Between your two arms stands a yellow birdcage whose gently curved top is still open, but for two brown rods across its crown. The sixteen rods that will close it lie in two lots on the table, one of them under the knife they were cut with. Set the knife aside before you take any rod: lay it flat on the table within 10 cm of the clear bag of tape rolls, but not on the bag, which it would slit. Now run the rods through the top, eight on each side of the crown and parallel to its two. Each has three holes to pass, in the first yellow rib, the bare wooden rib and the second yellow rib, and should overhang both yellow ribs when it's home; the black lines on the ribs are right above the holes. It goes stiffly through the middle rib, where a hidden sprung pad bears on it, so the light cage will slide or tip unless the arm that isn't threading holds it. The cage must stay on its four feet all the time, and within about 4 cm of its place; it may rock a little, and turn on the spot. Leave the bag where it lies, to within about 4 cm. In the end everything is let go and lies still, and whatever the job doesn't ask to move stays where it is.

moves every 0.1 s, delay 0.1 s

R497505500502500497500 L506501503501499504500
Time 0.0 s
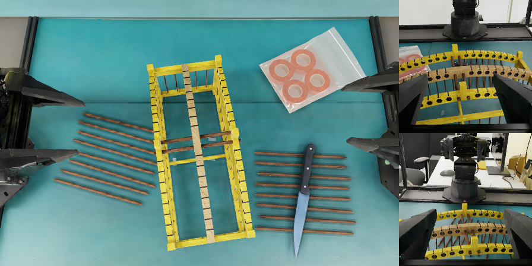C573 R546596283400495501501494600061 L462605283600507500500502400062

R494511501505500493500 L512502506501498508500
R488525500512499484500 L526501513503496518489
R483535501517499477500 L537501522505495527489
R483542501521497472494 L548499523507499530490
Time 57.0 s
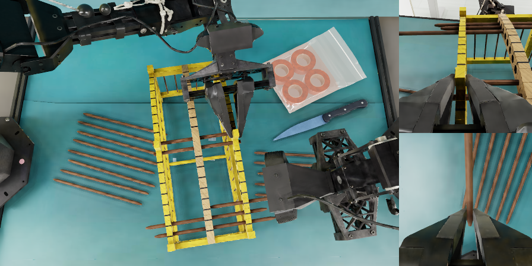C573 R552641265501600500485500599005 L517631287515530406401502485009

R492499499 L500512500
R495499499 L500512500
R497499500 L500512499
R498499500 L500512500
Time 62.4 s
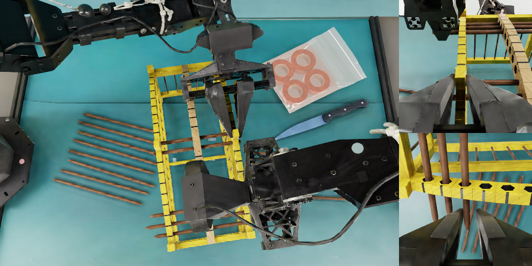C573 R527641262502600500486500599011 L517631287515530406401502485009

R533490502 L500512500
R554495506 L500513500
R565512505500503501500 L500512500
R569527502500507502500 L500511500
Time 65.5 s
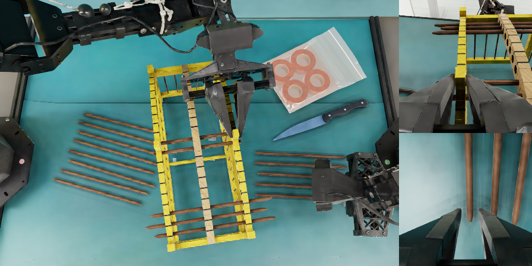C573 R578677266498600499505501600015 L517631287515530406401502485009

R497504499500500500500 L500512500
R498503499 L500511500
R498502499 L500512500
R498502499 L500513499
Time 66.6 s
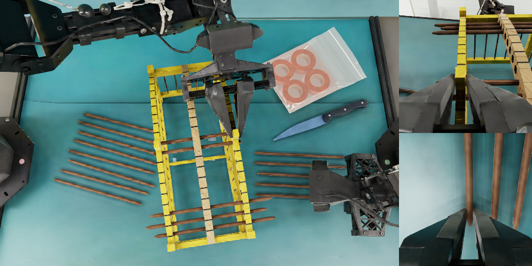C573 R578678266499600500505500600005 L517631287515530406401502485009

R498491500 L500511500503500501492
R497483501 L500513500
R495464504500499501496 L500512500
R492450506499498502496 L500512500
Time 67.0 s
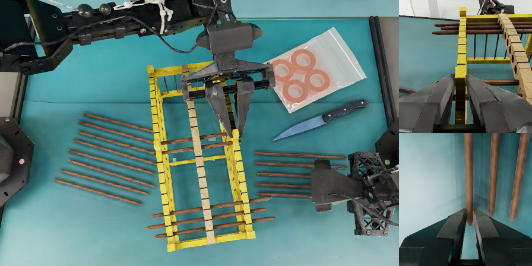C573 R579675266501600501504499600005 L517631287515530406401502485009

R490436512499493502496 L500512500
R489429517499489502496 L500512500
R489432517500489502496 L500512500
R490439515500491501496 L500513500
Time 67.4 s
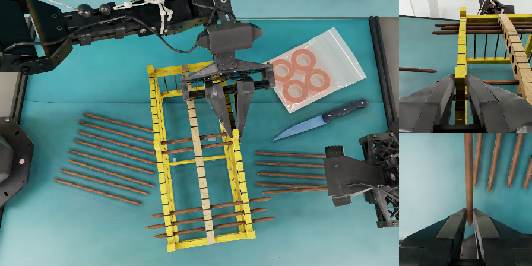C573 R578655270501600500493500600005 L517631287515530406401502485009

R484456508500495502496 L500512499
R477469503500498502496 L500512500
R476482499 L500512500
R477488497 L500512500
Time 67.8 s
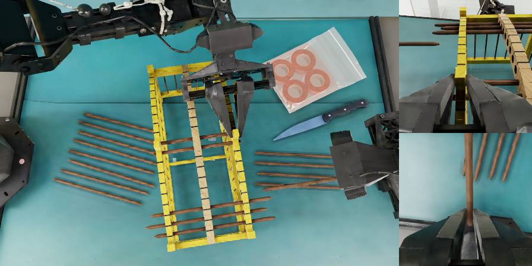C573 R574642273501600500485500599005 L517631287515530406401502485009

R484492498 L500512500
R489494500 L500512500
R493494500 L500512500
R494495500 L500512500
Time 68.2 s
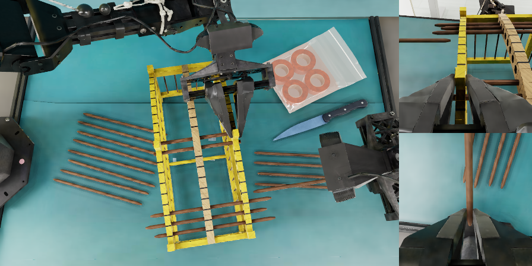C573 R571640272502600500485500599005 L517631287515530406401502485009

R494495500 L500512500
R494494500 L500512500
R495496501 L500512500
R497497500 L500512500
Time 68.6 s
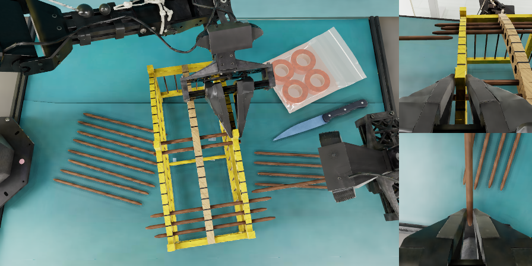C573 R570639272500600500485500599005 L517631287515530406401502485009

R498499501 L500512500
L500512500
L500512500
L500512499
L500512501
L500512500
R498500499 L500512500
R496501499 L500512499
R495501499 L500512500
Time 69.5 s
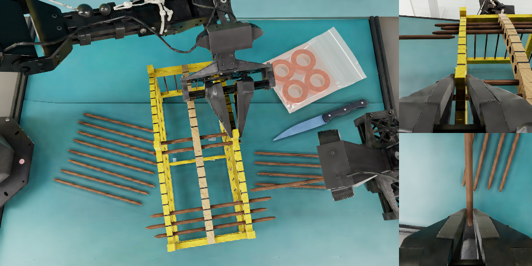C573 R569639272500600500485500599005 L517631287515530406401502485009

R495500499 L500512500
R494500499 L500511500
R493500498 L500512500
R494500499 L500512500
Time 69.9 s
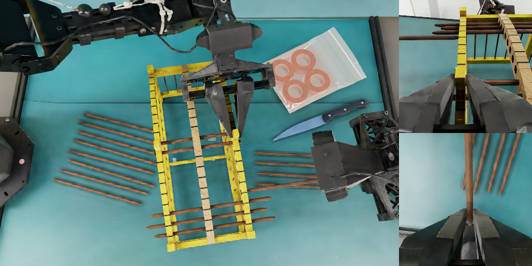C573 R567639272500600500485500599005 L517631287515530406401502485009

R494500499 L500512500
R497500499 L500511500
R498499500 L500511500
L500512500
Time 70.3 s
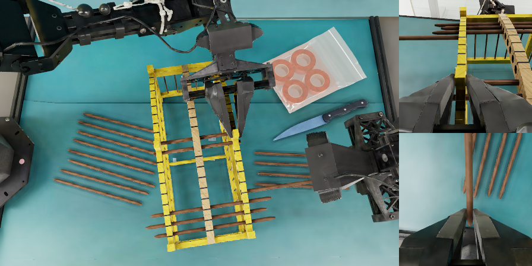C573 R565639272500600500485500599005 L517631287515530406401502485009

L499513500
L500512499
L500512500
L500512500
L500511500
L499512500
L500512501
L500512501
L500512500
L500512500
L500512501
L500512500
R494500499 L500512500
R487501498 L500513501
R480501496 L500512500
R476501496 L500512500
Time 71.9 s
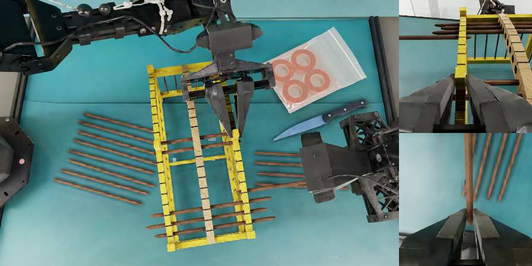C573 R563639271500600500485500599005 L517631287515530406401502485009

R474500495 L500512500
R475500496 L500512500
R480499497 L500512500
R485499498 L500512500
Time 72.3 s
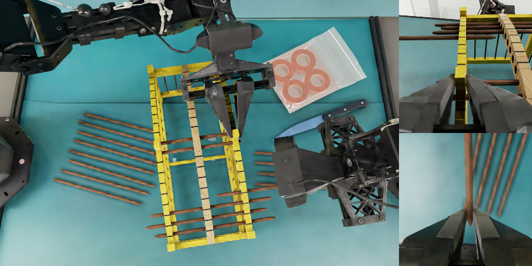C573 R554640270500600500485500599004 L517631287515530406401502485009

R489500498 L500512500
R490500498 L500512500
R491500498 L499512501
R492500498 L500512500
